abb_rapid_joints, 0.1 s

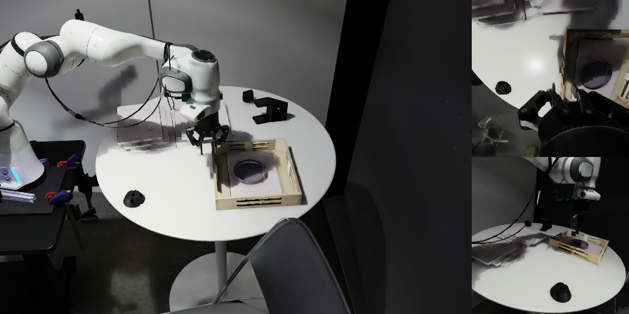R joints 1 43 -20 -63 14 104 68, 739 -141 134, 0 0 -100, 99 10 0, 44. Camera 828 -1202 1006, 0 76 -65, 100 0 0
MoveAbsJ [1.2,43.5,-19.6,-62.9,14.3,104.2,67.5], vmax, fine, tool0;
g_MoveTo 43.7;

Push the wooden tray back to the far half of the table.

MoveAbsJ [2.1,41.8,-20.1,-65.7,13.8,105.0,67.7], vmax, fine, tool0;
